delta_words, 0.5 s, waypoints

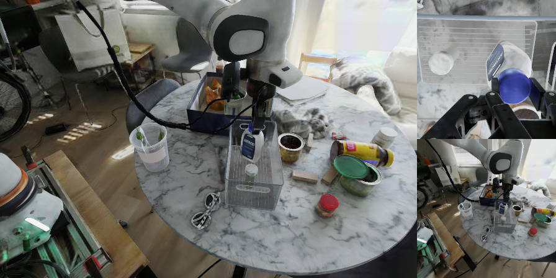R 120 412 481, -2 100 -1, 14 1 99, 40. Camera 571, -3 69 73, 100 5 0

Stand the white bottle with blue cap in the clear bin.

R left 1 down 23 away 3 tipaway 1 tipright 1 close 40
